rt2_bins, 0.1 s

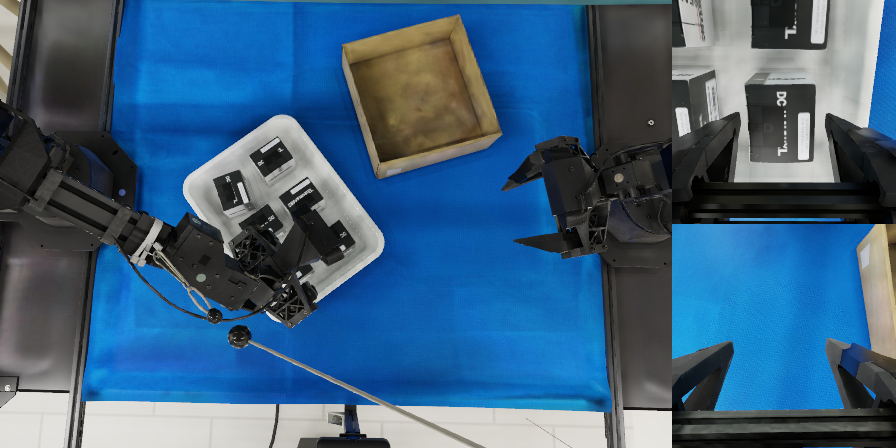R -47 -226 164, -10 58 -81, 98 20 3, 69. L -127 99 53, 18 -21 -96, -79 -62 -2, 63. Camera -199 18 877, 18 1 -98, 3 -100 -1

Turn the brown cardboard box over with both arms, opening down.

0 136 129 128 140 121 124 1 128 126 134 124 130 129 22
